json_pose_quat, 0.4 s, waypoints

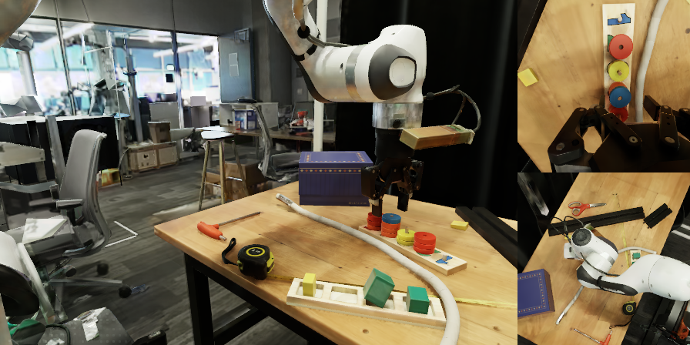R 677 43 67, -1 0 -100, -97 25 1, 62. Camera 67 -297 316, 61 76 -24, 77 -63 -4
{"arm": {"position": [0.677, 0.043, 0.067], "rotation": [0.003, 0.611, -0.791, -0.004], "gripper": 0.062}}

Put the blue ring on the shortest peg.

{"arm": {"position": [0.683, 0.043, 0.060], "rotation": [0.001, 0.615, -0.789, 0.000]}}
